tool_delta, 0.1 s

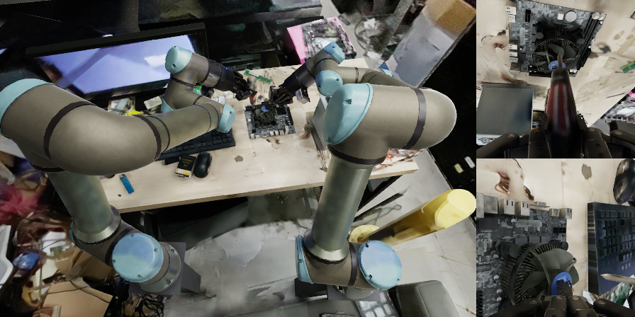R 115 884 708, -66 74 -11, -73 -67 -12, 0. L 44 761 681, 71 66 25, -33 0 94, 29. Camera 967, 0 88 47, 100 0 0

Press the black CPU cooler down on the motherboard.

R501498502500501500501 L500549517507500493472
